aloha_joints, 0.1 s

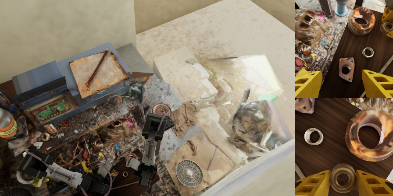R joints 135 112 50 -33 26 97, -144 -71 -13, 35 26 -90, 63 -77 3, 35. L joints -138 82 27 -23 -38 -73, -89 88 47, 30 -56 -77, -88 -48 1, 57. Camera -398 6 1256, 44 -26 -86, -50 -86 0
[-2.404, 1.434, 0.468, -0.401, -0.657, -1.266, 0.60, 2.363, 1.952, 0.874, -0.576, 0.454, 1.692, 0.37]

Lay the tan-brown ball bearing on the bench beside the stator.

[-2.404, 1.434, 0.468, -0.401, -0.657, -1.266, 0.61, 2.380, 1.991, 0.885, -0.522, 0.450, 1.712, 0.00]
